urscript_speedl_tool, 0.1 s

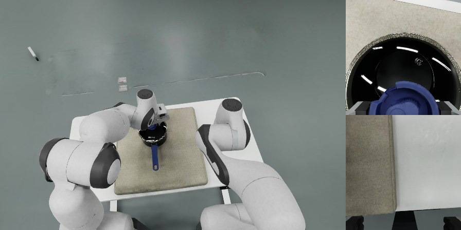R 190 876 423, 0 100 -1, 100 0 5, 78. L -140 998 578, 0 100 0, 95 0 33, 60. Camera 1177, -2 84 54, 100 2 0

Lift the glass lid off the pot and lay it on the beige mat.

speedl(in_tool([0.000, 0.000, 0.000, 0.00, 0.00, 0.00]), a=5) # right
rq_move(0) # right
speedl(in_tool([-0.064, -0.101, -0.083, 0.00, 0.00, 0.00]), a=5) # left
rq_move(74) # left
